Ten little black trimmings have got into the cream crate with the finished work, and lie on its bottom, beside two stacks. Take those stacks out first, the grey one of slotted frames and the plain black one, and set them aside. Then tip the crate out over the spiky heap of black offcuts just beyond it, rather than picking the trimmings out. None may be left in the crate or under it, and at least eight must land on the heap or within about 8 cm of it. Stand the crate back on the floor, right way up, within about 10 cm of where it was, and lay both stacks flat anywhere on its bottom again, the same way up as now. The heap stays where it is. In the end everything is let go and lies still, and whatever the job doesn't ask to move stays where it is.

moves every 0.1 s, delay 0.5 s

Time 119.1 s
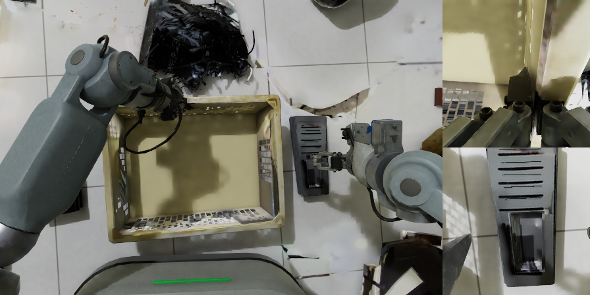C583 R587685251499599514600501504093e640559187 L506693279552586497496506600003e428616201

hold
hold
hold
R501514500 L500500500500500500540
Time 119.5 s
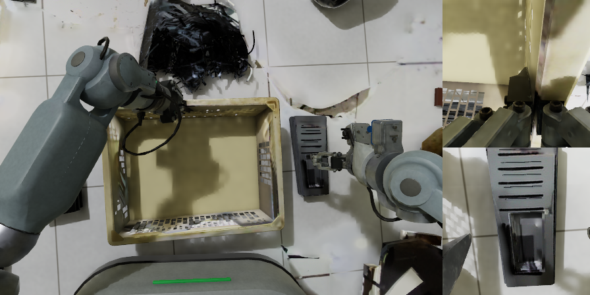C583 R587685251499599514600501504093e640559188 L506694278551586496496507600003e428616201

R501527500 L500500500500500500540
R501541497 L501500500500500500540
R502546497500501499500 L501500501500500500522
R503545496 L500500501500500500510
R503541496
R503535498 L495489501
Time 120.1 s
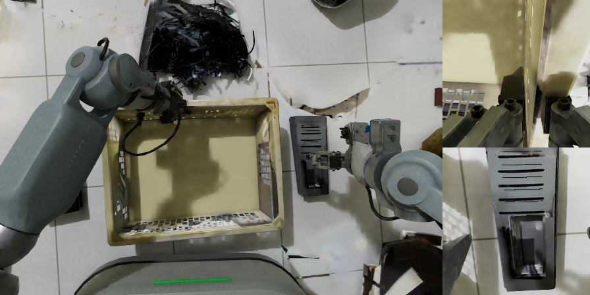C583 R587688252499599515600501504093e639561188 L505694277551586495496507600020e427616201

R503532498 L489480502
R503519499499501500465 L482470505
R502507498499501500465 L480464505
R501501500500500500474 L482466506
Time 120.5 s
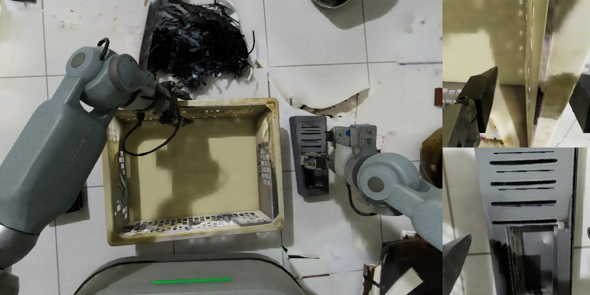C583 R587704251499599515600500504093e635570191 L505694277551586495497508600051e427616201

R501501501500500500483e500496507 L486470506
R501501501500500500484e500496507 L492484503
R501501501500500500484 L497493503
R501501501500500500484
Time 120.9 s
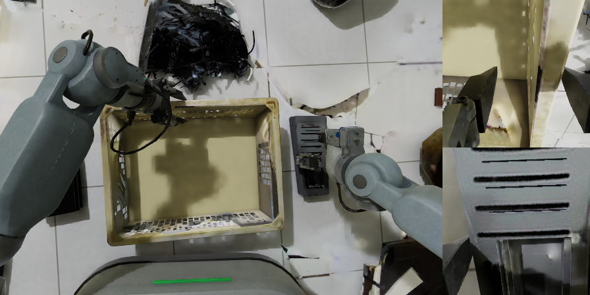C583 R587714251499599514600500503080e632576193 L500686277551586494497509600051e423615200

hold
hold
hold
R500490501 L491496496501505502500
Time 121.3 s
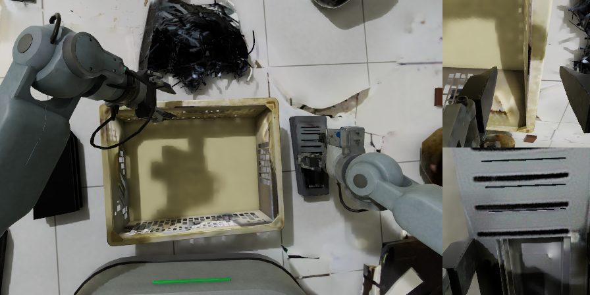C583 R587714251499599514600501503074e632575194 L495677278551586495497507600051e418613201

R500479500 L483492492503510503500
R499462502 L472487490507515505500
R497451506 L467485486508518506500
R496446507 L465487484508520507540e462477500
R495445506 L465491484508521507540e462474500
R495445505 L464496484508521507539
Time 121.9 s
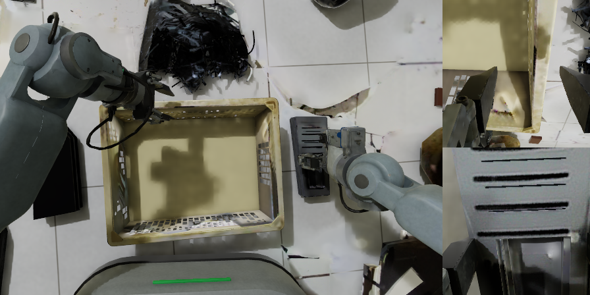C583 R588712250499599513600500503074e633574194 L493676277550586493501507600051e415611201

R495445506 L466500483508520506520
R486448504 L466502482508520506509
R478450503 L465503481507521507500e468471492
R461466500 L465502482507521507500e468468493
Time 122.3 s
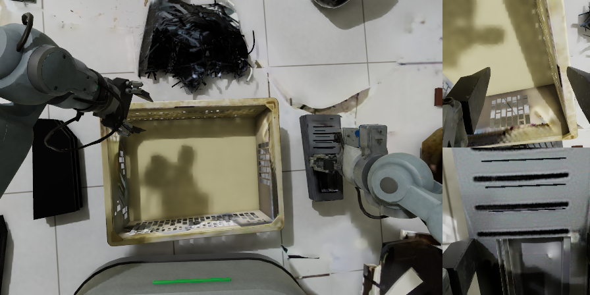C583 R589695249500599513600500503074e638563190 L479671270540591491527498596071e403605200

R451480499 L465501482508521507500
R442492495 L466501482508520506500
R443496495501498501490 L467503480507520506500
R445499493 L465503481507520507500e476465486
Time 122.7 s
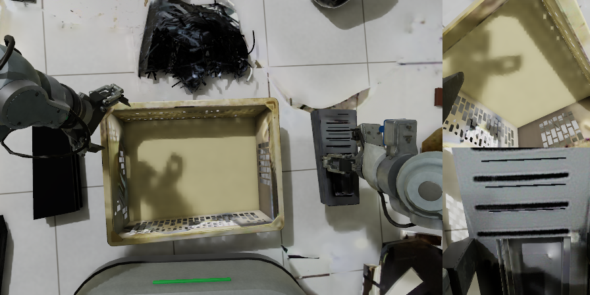C583 R587675249500599513600500502074e641554187 L465671264529595491555491583100e391596196

R444499492 L466502480507521506500e477462486
R445499492 L465505480507521507500
R445499492 L466509479506520507500
R447499492 L468520477506520506500
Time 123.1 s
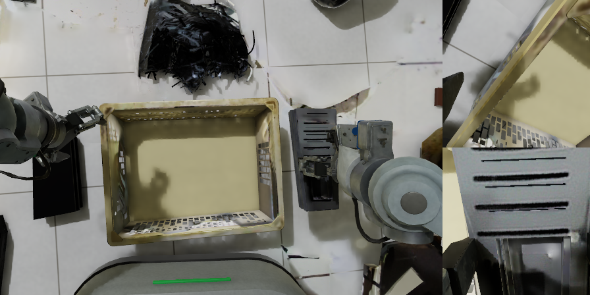C583 R569668248500599514600499503074e638560192 L449672257517598496578489562100e379583192

R449500493500498501490 L467528478506520506500
R460501495e473518527 L472529477503516505500
R468500496e478508527 L476526481502512504500
R485499500 L487515490501507502500
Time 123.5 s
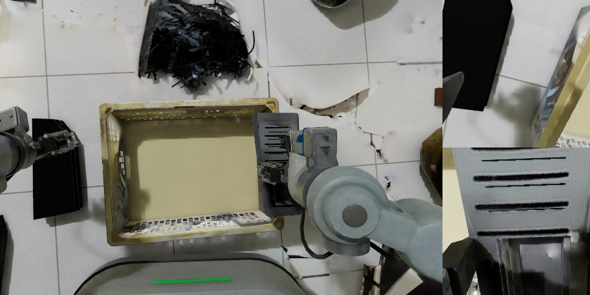C583 R548668246500599515600499503074e629576202 L434673251507600504593492535100e371569185

R495499500 L495507493
L500501499
hold
hold
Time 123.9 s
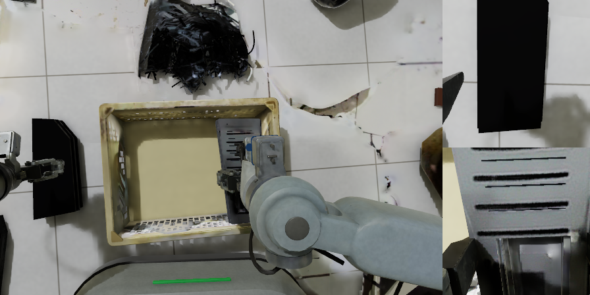C583 R529668243499599514600500504074e618587211 L422683244501599512600498509100e367561180

hold
hold
hold
hold
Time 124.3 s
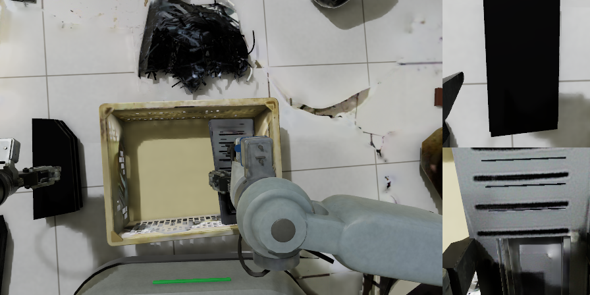C583 R526669242499599514600500505074e615588214 L420685242501599513600499505100e367560179

hold
R500514500 L499514500
R500528500 L498527499
R502543498 L499539496
R501549497e493509498 L498544497
R502552496e491511498 L498543498
R503551497 L497540498
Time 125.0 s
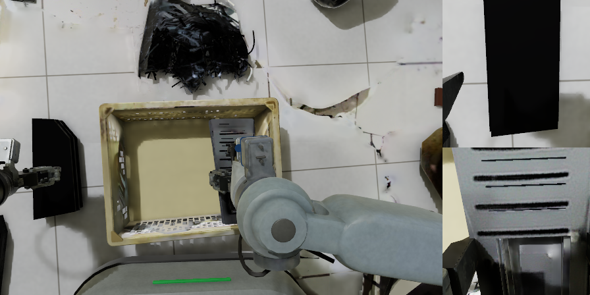C583 R526669243499599515600500505074e615588214 L419686242500599513600499504100e367561179

R502551497 L498534499
R502551497 L499530500
R503541497 L499517501500499501460
R504531497 L499505502500499501460
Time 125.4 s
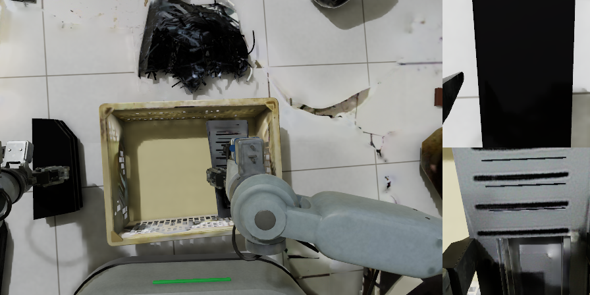C583 R526685243498599515600501505074e613591213 L419701242501599513600499504100e370570180

R501523499e493510493 L500500503501499500467e498496507
R500519499e493510492 L499500503501499500480e498495507
R500511498499500500519 L499500503501500500482
R500504500500500500519 L499500503500500500483
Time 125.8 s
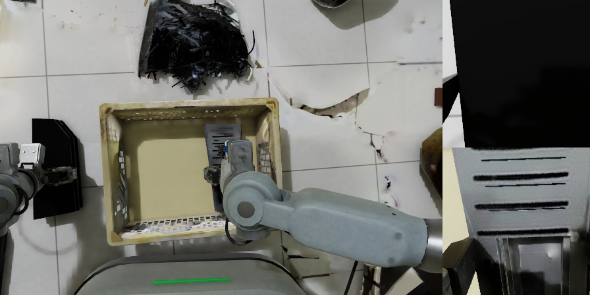C583 R526704243499599515600501505074e608596212 L419714241500599512600499504095e374578181

R498501501500500501515 L499500503500500500484
R498501499500500500505 L499500503501500500484
L499500503
R499501498 L499500503
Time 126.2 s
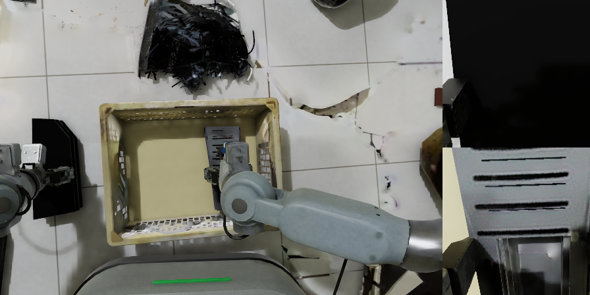C583 R527712243499599515600500505075e606599210 L419715241500599512600499505075e374578182

R500502499 L499500503
R501501499 L499487503
L499475503
R500485500 L501458504
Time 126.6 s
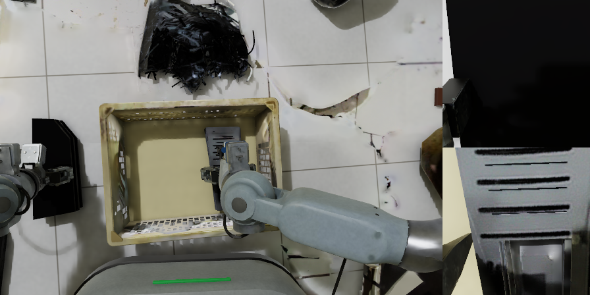C583 R527712243499599515600500505091e605599210 L419715241501599512600499505074e374578182

R500470500 L505447505
R498451502 L506442505
R497440503 L506441505
R496435504 L506441506
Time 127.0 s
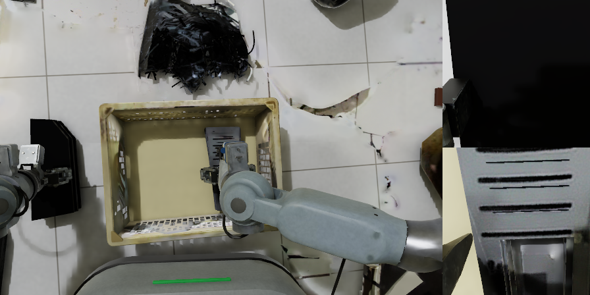C583 R526713243499599515600500505091e606599210 L418712240500599512600499505074e373575182

R495434503e513487501 L505441506
R496445503e510488503 L505451506
R496455503 L505461506
R499476502 L504479504
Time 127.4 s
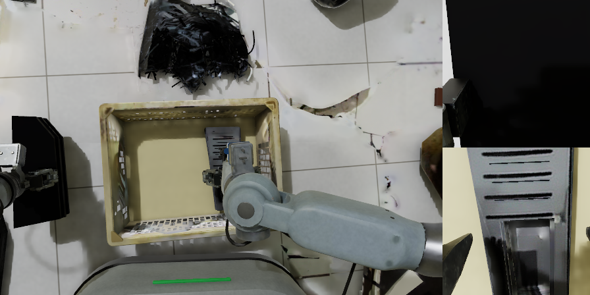C583 R528700242501599514600499505091e609596210 L417693240500599512600500506074e368562180

R498491503 L503491504
L502497503
L501498503
L501498503
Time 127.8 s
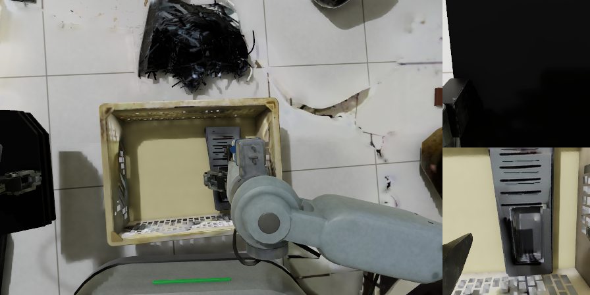C583 R527677242500599514600499505091e613591211 L418673240500599512600499506074e364548179

L501498503
L501498503
L501498502
hold
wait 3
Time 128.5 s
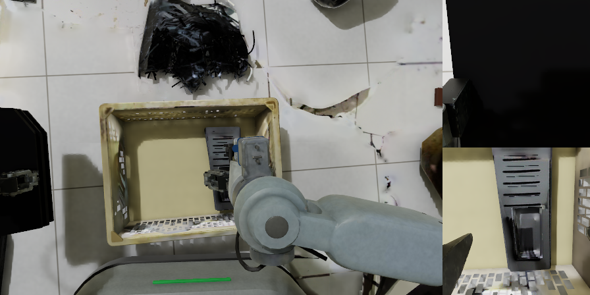C583 R526673243499599515600500505091e614590212 L419669241500599513600499505074e364545179

R513499500 L515500500
R526498501 L531500499
R542496504 L555500498
R550494506 L564500498
R556494507 L570500497
R556494506 L570499497500500498490
R556494506 L569499497
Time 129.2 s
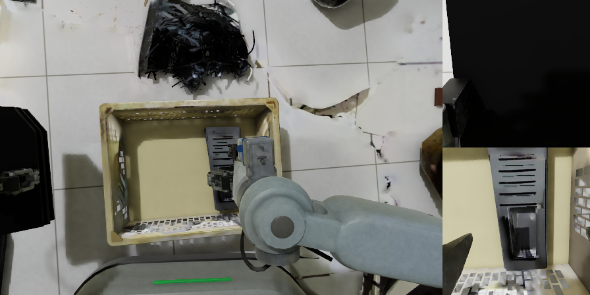C583 R530673243499599515600500506091e617587211 L421669241499599513600501506074e365549179

R555494506 L569499497
R545495506 L568500497
R538497506 L566501497e541522561
R520499504 L555501497e530496575
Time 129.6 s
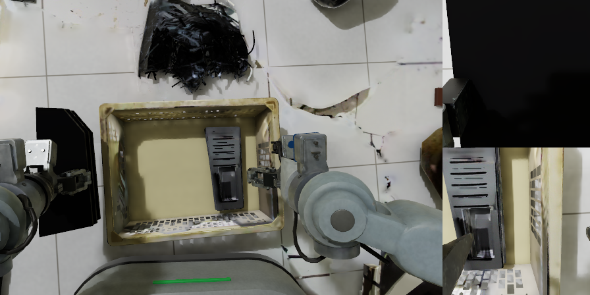C583 R550671244499599514600500506091e631573201 L445669241499599513600500506074e372571185

R508500503 L540500501
R500500502 L520501502
L507501499e507495517
Le501494510
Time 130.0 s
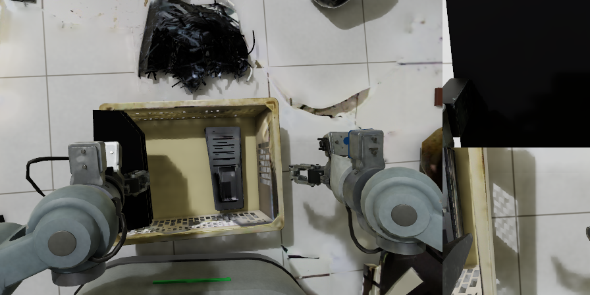C583 R570669245499599514600500506091e639558191 L472669239500599513600499507074e388592196

hold
hold
hold
hold
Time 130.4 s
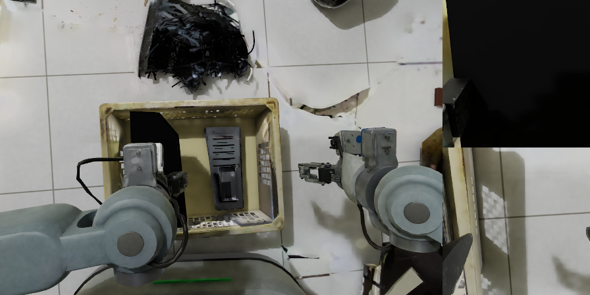C583 R573669246499599514600500505091e640555189 L486669239501599513600499506074e397592216

hold
L501515499
L501529500
L498542498
L498547498e507506502
L497550497e509507502
L496550499
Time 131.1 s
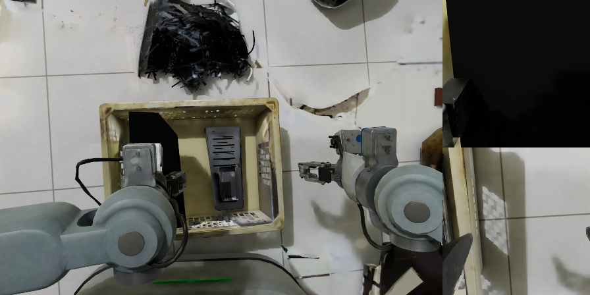C583 R573669246499599515600500505091e640555189 L486669240501599514600499506074e397590217

L496549500
L497549498
L496539499
L496530499
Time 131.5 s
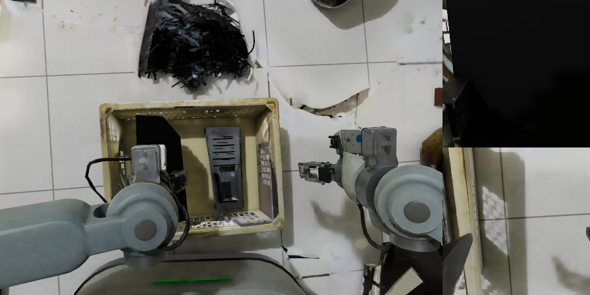C583 R573669246499599515600500505091e640555189 L487686239501599513600498506074e399593216

L498522500
L499518499
L499510499499499501524e504506495
L499504499499499501524e502504495
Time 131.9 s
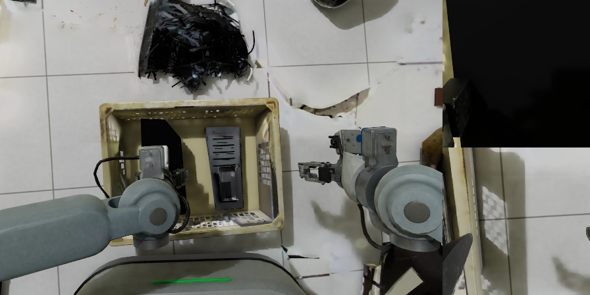C583 R573669246499599515600500505091e640555189 L487704239501599513600498506074e403597215

L500500500500499500519
L498501499500500500506
L498501499
L498501499
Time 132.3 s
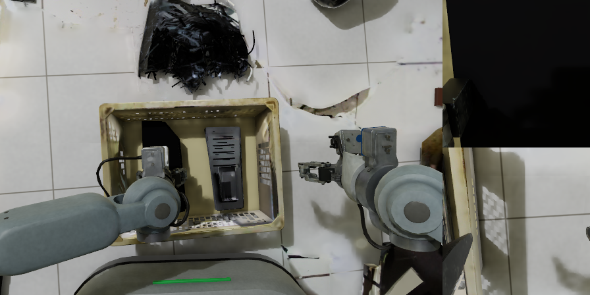C583 R573669246499599515600500505091e640555189 L486713239500599513600499506075e405600214

L498501499
hold
hold
hold
